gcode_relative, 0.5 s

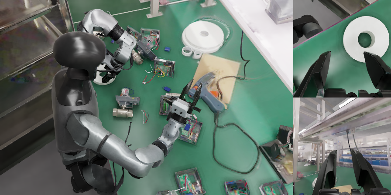R 375 -81 264, 60 54 59, 69 -73 -4, 23. L 114 205 66, -43 27 -86, 49 87 2, 56. Camera 74 -572 972, 15 56 -82, 96 -27 0

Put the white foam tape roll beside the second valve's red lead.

T2 G91 G1 X-1.1 Y7.1 Z-2.6 A-0.6 B0.5 C0.9 S55.6
